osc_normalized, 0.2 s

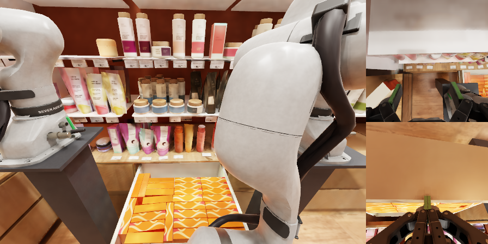R -253 -25 250, 58 12 -81, -19 98 1, 0. L 137 683 956, 49 -1 -87, 1 -100 2, 91. Camera -427 -3 851, 89 -3 -46, -2 -100 1

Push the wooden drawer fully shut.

[-0.025, -0.033, -0.063, 0.001, 0.003, 0.000, 0.99, 0.000, 0.000, 0.000, 0.000, 0.000, 0.000, -1.00]
